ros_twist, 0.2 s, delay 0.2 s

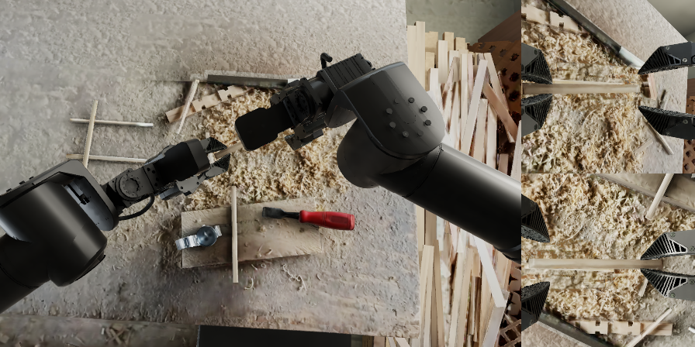R 525 39 139, 14 22 -96, 84 49 24, 45. L 470 156 108, 49 -49 -72, -84 -48 -24, 12. Camera 295 58 761, 21 3 -98, 7 -100 -2

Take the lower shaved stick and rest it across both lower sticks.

right_twist: {linear: {x: -0.001, y: -0.001, z: -0.002}, angular: {x: 0.00, y: 0.00, z: 0.00}}
right_gripper: {position: 0.045}
left_twist: {linear: {x: -0.013, y: 0.127, z: -0.026}, angular: {x: -0.07, y: 0.06, z: 0.57}}
left_gripper: {position: 0.000}
